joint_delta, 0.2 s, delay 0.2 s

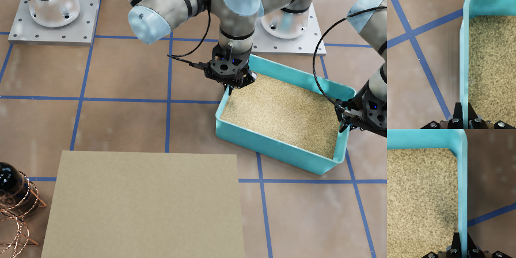R joints 136 -65 104 -133 -90 68, 320 161 70, 3 6 -100, -38 -92 -7, 6. L joints -61 -95 -127 -51 87 51, 433 453 73, -2 -6 -100, -37 -93 7, 6. Camera 872 18 809, -50 5 -86, 1 100 6

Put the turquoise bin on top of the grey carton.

R500487493520500500495 L500516510473500500494
